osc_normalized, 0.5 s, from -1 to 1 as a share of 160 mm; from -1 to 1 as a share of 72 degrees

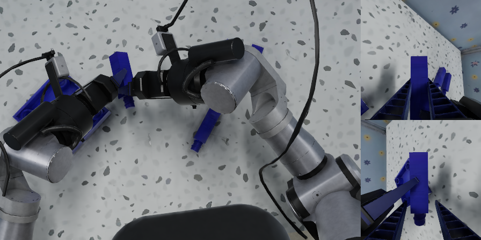R 397 59 125, 25 69 -67, 8 -71 -70, 53. L 436 81 127, 65 -50 -57, 9 -70 71, 29. Camera 167 -18 1012, 17 -2 -99, -14 -99 0

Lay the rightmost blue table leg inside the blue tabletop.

[-0.042, -0.628, -0.042, -0.208, -0.045, -0.192, -0.13, -0.045, 0.288, -0.078, 0.181, 0.033, 0.144, 0.70]
